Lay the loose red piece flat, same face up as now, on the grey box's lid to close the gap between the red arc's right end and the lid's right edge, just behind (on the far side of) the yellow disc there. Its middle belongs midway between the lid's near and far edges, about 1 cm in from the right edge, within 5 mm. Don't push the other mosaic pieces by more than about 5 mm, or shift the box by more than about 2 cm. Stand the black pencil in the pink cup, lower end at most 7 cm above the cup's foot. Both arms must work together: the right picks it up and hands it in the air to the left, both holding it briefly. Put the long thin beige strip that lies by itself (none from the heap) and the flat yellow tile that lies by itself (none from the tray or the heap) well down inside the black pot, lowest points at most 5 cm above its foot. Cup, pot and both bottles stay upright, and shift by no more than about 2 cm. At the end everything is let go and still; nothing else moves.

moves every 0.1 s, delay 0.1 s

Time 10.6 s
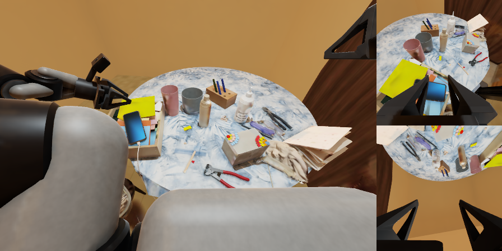C546 R575520313496563578400496499089e618546236 L445562345570558543552500415041e417495243

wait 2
Re500499500
R501499501500501501500e500499500
R502499503499501502500e500500501
R504498504499502504500e501500501
R506499506498503506500e501500501
R508497507499504506500e501500501
R508495508499504508500e501500502
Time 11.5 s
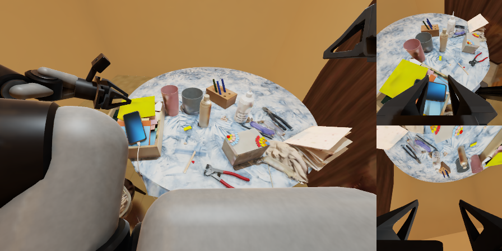C546 R577521315496565576400491502089e618546237 L445562345570558543552500415041e417495243

R509496509498504509500e501501503
R510495510498504510500e502501503
R511494511499505511500e502502503
R511494512499505512500e502502503
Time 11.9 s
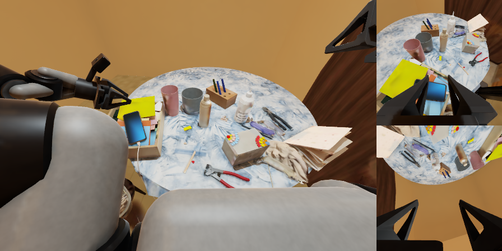C546 R581521319492568573403479509089e619546238 L445562345570558543552500415041e417495243

R512494512498505513500e502503504
R511494514498505515500e502503506
R511493515498505516500e502503506
R510492515498505516500e501503507
